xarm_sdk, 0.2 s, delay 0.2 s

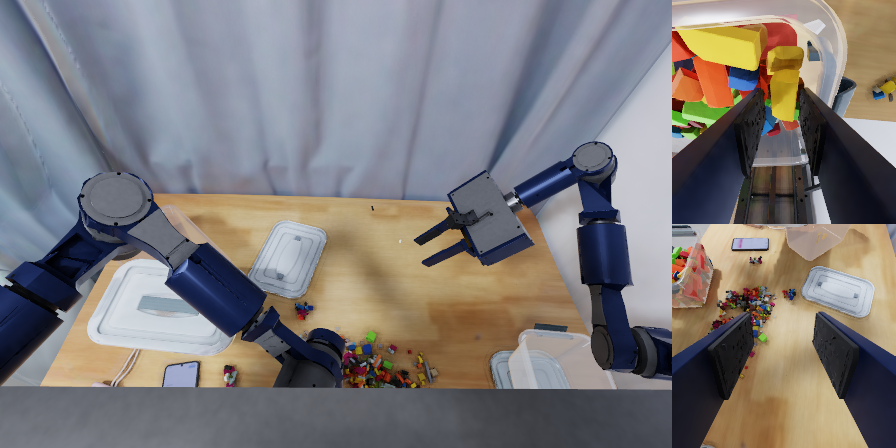R 479 -185 288, -10 70 -70, 99 14 0, 45. L 133 1 132, -38 -4 -93, 10 -100 0, 24. Base. Camera 119 2 824, 62 -1 -78, 0 -100 1
right.set_servo_cartesian([479.3, -184.9, 287.8, -180.0, -45.3, 97.9])
right.set_gripper_position(442)
left.set_servo_cartesian([133.0, 0.5, 132.5, 179.8, 22.2, 5.5])
left.set_gripper_position(241)
base.move(0.0, 0.0, 0.0)

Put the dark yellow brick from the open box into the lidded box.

right.set_servo_cartesian([479.3, -185.1, 287.8, -180.0, -45.2, 97.8])
right.set_gripper_position(443)
left.set_servo_cartesian([131.1, 0.2, 128.3, 179.8, 22.1, 5.5])
left.set_gripper_position(245)
base.move(0.0, 0.1, 0.0)
